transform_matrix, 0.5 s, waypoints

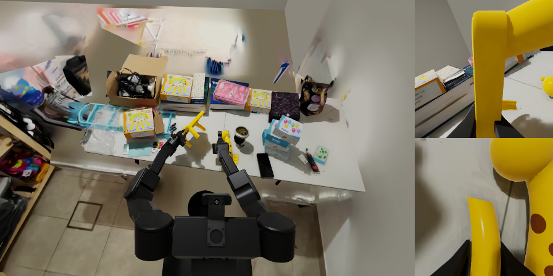R 593 -60 18, 46 3 -89, 9 -100 2, 28. L 636 148 165, 80 -60 9, -54 -77 -35, 11. Camera -109 44 1239, 54 -2 -84, 1 -100 3
right matrix: 0.884 0.087 0.460 0.593 0.085 -0.996 0.025 -0.060 0.460 0.016 -0.888 0.018; gripper: 0.028
left matrix: -0.275 -0.536 0.798 0.636 -0.232 -0.769 -0.596 0.148 0.933 -0.349 0.087 0.165; gripper: 0.011

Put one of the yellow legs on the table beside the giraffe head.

right matrix: 0.885 0.089 0.457 0.594 0.080 -0.996 0.038 -0.055 0.458 0.003 -0.889 0.019; gripper: 0.000
left matrix: -0.262 -0.534 0.804 0.635 -0.235 -0.773 -0.589 0.148 0.936 -0.344 0.077 0.158; gripper: 0.000
